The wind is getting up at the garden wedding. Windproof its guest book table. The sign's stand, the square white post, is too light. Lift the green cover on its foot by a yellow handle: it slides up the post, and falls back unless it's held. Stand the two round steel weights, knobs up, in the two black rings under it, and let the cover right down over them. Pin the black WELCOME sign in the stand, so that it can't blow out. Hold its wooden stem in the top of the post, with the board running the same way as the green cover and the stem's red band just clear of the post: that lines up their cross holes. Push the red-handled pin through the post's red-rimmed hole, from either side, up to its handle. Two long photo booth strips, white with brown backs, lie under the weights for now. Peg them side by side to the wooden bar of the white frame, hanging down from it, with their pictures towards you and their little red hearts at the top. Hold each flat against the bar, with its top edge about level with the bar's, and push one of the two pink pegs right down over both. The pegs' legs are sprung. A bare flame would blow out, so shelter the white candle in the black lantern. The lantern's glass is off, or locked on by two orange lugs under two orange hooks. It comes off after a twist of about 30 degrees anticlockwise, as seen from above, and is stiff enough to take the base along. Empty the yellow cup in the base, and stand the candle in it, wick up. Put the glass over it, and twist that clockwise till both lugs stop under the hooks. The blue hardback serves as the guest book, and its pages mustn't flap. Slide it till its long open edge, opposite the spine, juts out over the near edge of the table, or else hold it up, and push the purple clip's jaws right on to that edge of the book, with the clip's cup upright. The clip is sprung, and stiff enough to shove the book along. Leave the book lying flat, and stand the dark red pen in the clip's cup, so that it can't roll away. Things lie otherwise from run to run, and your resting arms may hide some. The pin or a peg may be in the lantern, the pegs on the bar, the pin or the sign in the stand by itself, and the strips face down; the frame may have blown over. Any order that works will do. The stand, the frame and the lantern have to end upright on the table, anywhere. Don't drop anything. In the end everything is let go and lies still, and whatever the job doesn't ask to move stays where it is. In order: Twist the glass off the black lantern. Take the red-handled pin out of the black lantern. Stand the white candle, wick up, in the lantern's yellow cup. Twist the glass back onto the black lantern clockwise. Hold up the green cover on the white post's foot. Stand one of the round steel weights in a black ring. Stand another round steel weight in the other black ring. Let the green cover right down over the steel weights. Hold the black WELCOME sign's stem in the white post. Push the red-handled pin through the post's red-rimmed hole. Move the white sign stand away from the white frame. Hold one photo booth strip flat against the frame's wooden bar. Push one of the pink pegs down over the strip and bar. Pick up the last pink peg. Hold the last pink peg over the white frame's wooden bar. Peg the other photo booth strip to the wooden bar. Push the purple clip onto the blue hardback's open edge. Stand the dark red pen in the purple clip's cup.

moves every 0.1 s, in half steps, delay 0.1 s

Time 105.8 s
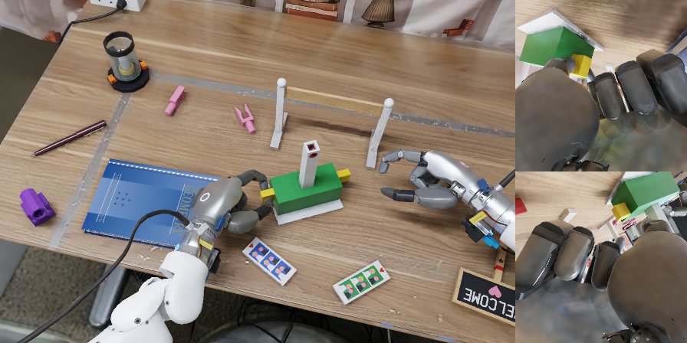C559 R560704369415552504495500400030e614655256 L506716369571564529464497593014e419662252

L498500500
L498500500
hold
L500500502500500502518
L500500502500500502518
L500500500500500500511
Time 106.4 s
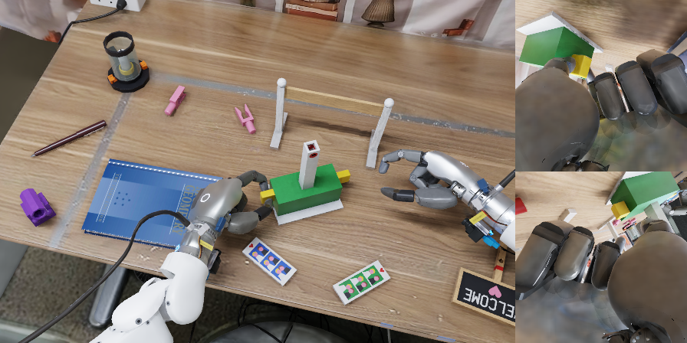C559 R560704369415552504495500400030e614655255 L506716369571564529464497593019e419662252

L498502500
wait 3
R516478497 L482484493
R530456496 L467468488
R540440496 L472466483500502502500
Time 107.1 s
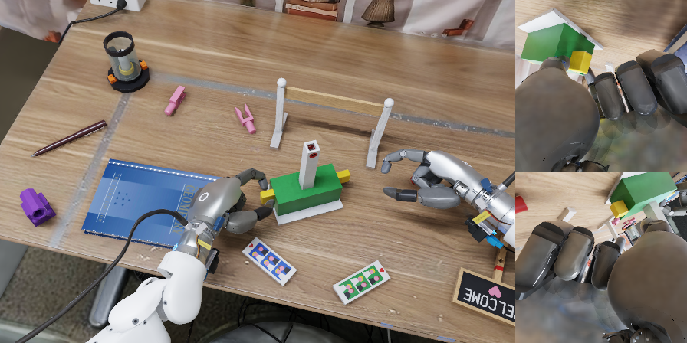C559 R562701369415552504495499400030e615654254 L504714368571564529465497594025e417661252

R537438492 L488474480501506504500
R533446493 L496478480499508504500
R533446493 L513488483499508504500
R535442493 L527496484501508504500
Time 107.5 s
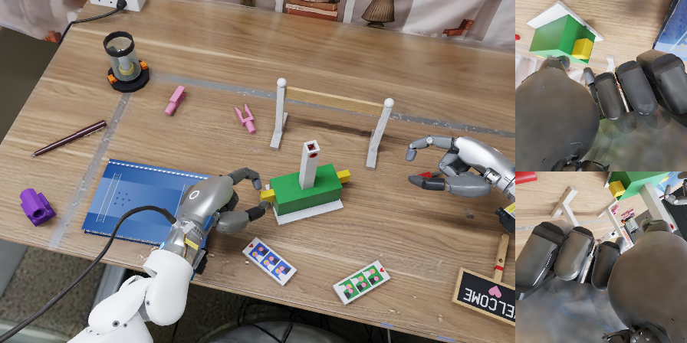C559 R569690368415552504495499400030e622649250 L502709365571566526469496595025e412657250

R535446493 L536502484498508502500
R518470496 L543502483499508504500
R504494497 L551500481499510504500
R498502498 L559500478499512504500
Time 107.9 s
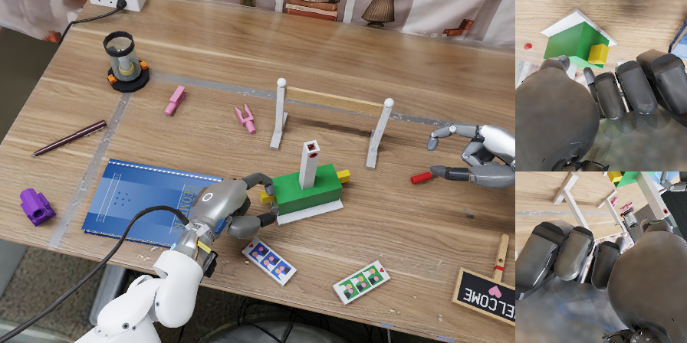C559 R575681367415552505494500400030e626645247 L509710362570569521474496597025e413658251

L557500480501512504500
L559498480499512504500
L557500480499512504500
L557496480501512504500
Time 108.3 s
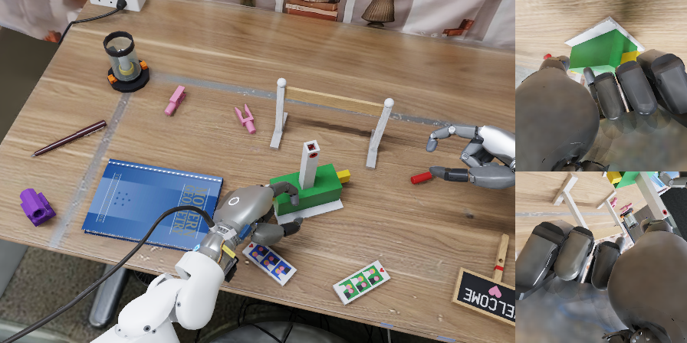C559 R575681367415552504495500400030e626645247 L519711357568572515483496598025e415660254

L557498478499512504500
L559498478499512504500
L559496480499512504500
L557498478499512504500
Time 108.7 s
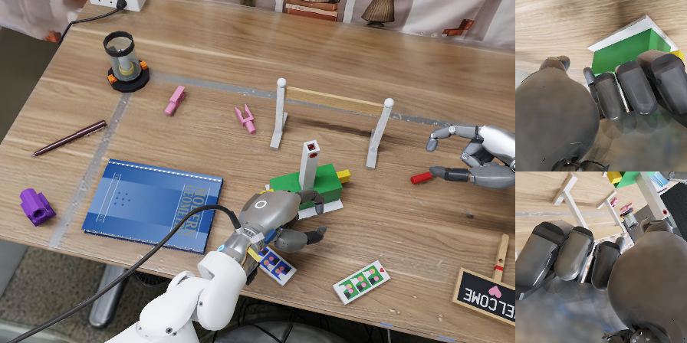C559 R575681367415552504495500400030e626645247 L530711353566574509491496600026e419662258

L557496478499512504500
L557496478499512504500
L559494480500512502500
L559496480501512504500
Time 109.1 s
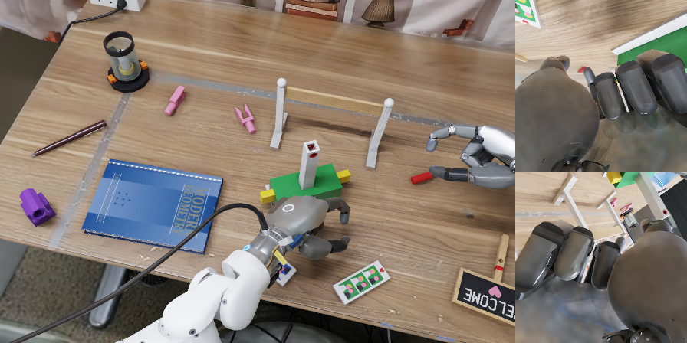C559 R575681367415552504495500400030e626645247 L541711348564577503500497600026e423664261

L557500478499512504500
L557498478499512504500
L555498478499512504500
L557496478499512504500
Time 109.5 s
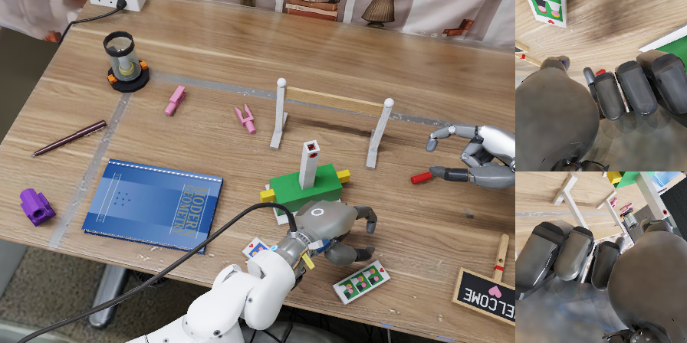C559 R575681367415552504495500400030e626645247 L551712344561579497509498600026e428666266

L557496478499512504500
L557496478499512504500
L555496478499512506500
L557496478501512506500
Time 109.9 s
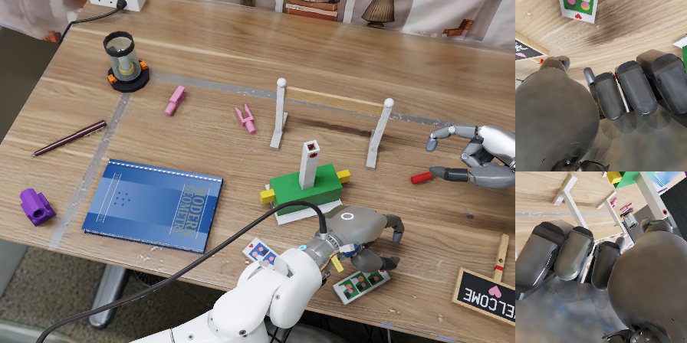C559 R575681367415552504495500400030e626645247 L562712339557582491517499599026e434668270

L557494480501512504500
L557496478499512504500
L557496480499512504500
L557494478499512504500
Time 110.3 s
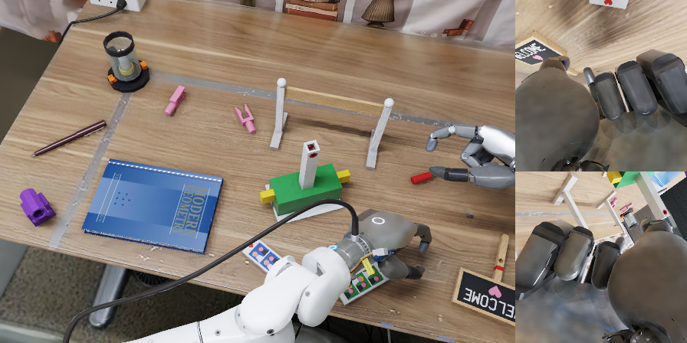C559 R575681367415552504495500400030e626645247 L573712334553584486525501597026e442669274

L557492478499512504500
L557494478501512504500
L555496480501510504500
L534498487501506504500
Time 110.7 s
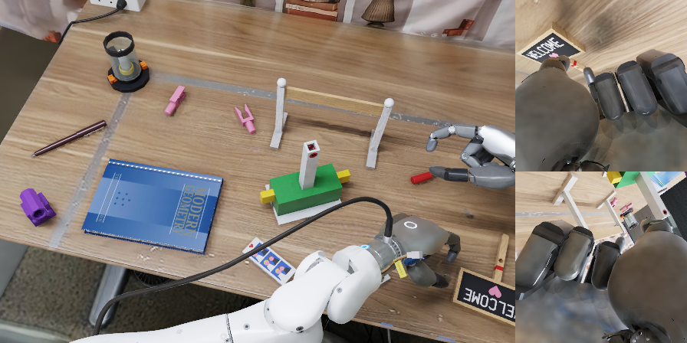C559 R575681367415552504495500400030e626645247 L583712330548585481533502594026e450669279

L529506490500506502500
L527518490498508502500
L526516488498508502500
L517514494
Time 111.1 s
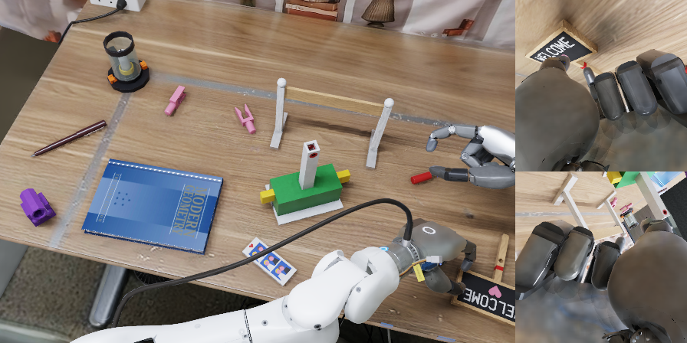C559 R575681367415552504495500400030e626645247 L589714328546586478538503593026e454669281

L511516496
L507516494
L507514494
L507514494
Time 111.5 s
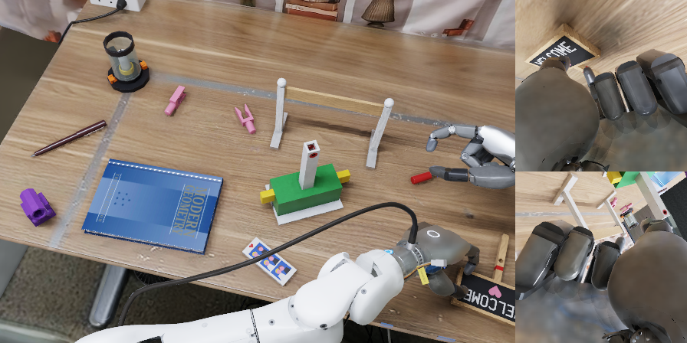C559 R575681367415552504495500400030e626645247 L591717327545587478539503592026e457669281

L507514494
L507514493
L505508493
L503504493
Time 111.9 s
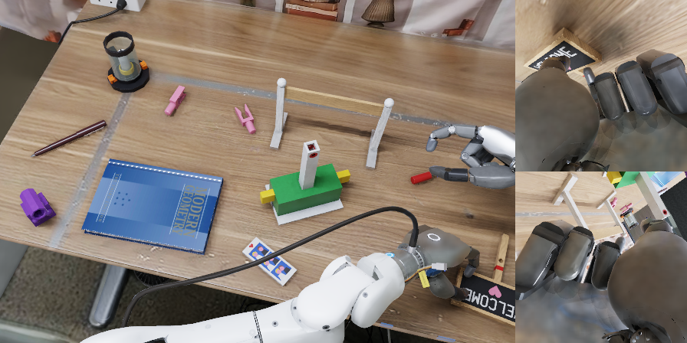C559 R575681367415552504495500400030e626645247 L591719327545587478539503592026e458669281

L503500495
L503500495
hold
hold
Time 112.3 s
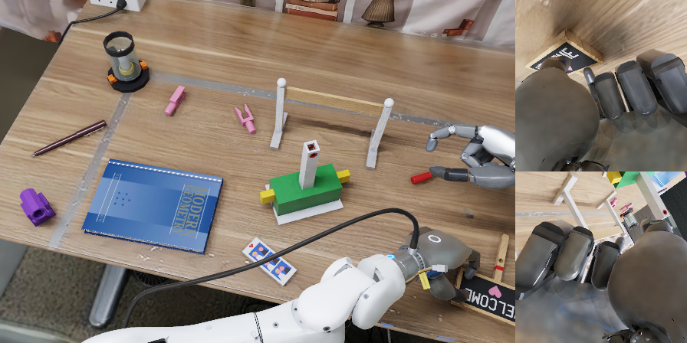C559 R575681367415552504495500400030e626645247 L592720326545587478539503592026e458669281

hold
hold
L500500500500500500540
L500500500500500500540
L500500500500500500535
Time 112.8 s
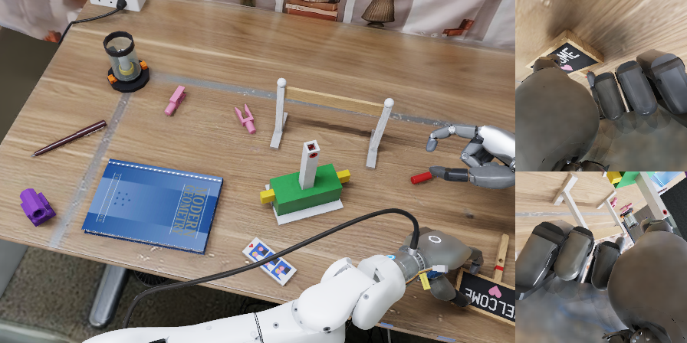C559 R575681367415552504495500400030e626645247 L592720326545586478539504592055e458669281

L500500500500500500520
L500500500500500500508
hold
hold
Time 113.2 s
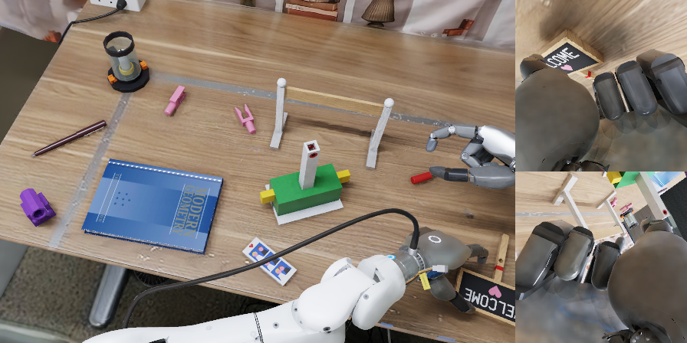C559 R575681367415552504495500400030e626645247 L592720326545586478539504592081e458669281

hold
L502506500
L504510499
L505514497
L505514497
L505514497
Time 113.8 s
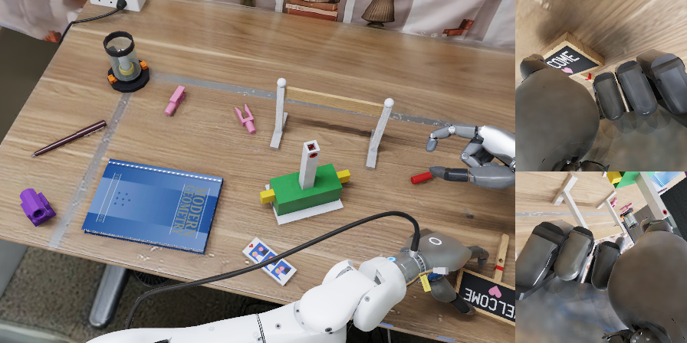C559 R575681367415552504495500400030e626645247 L593722326545586478539503592081e459669280

L505514497
L505514497
L505514497
L504514497498500502500
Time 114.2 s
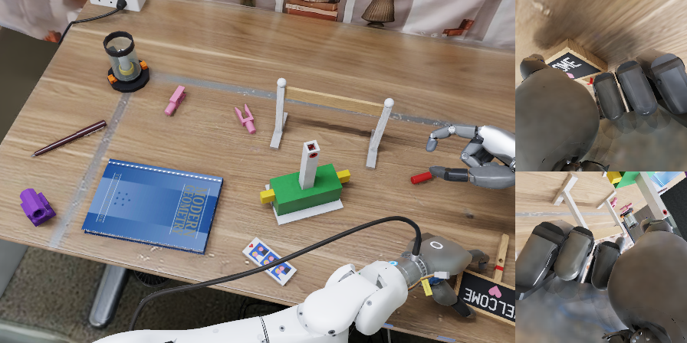C559 R575681367415552504495500400030e626645247 L594724326545586478539503592081e460669280

L505514497
L505514497
L504510501
L502504502
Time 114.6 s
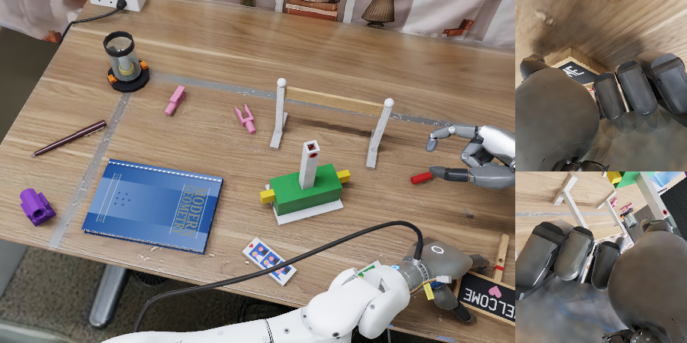C559 R575681367415552504495500400030e626645247 L595727324544587477539505592081e462669280

hold
hold
L501498504
hold
hold
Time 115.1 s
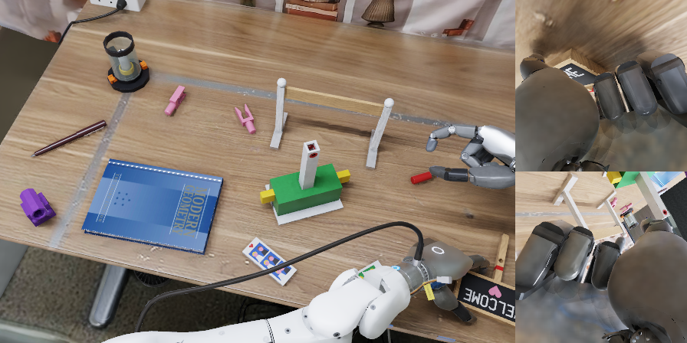C559 R575681367415552504495500400031e626645247 L595728325544587477539505592081e462669280

L500500500500500500460
L500502500500500500460
L498506498500500500460
L498504500500500500460
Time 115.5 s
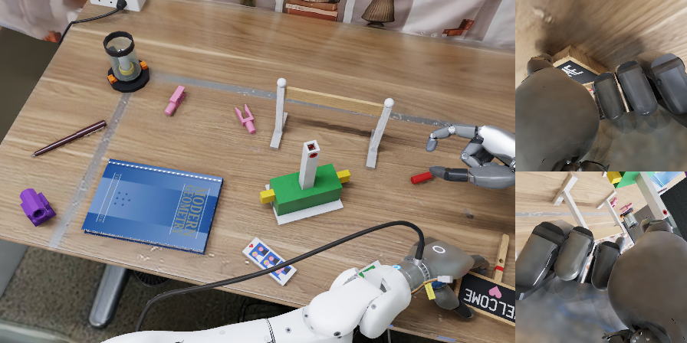C559 R575681367415552504495500400031e626645247 L595727325545587477539504592066e462669280

L496506499498500500460
L496504499
L498504500
L498504500
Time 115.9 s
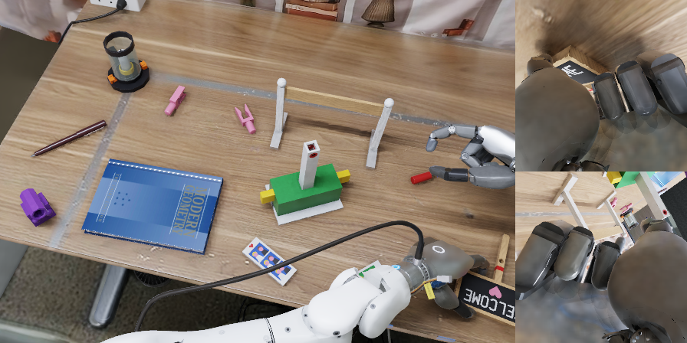C559 R575681367415552504495500400031e626645247 L595727325545586477539504592066e462669280

L498504500
L498504500
L498504500
L498504500
L496474501
L496444501498500502490
L500446502
L490450512500498498490
L467458519495498503490
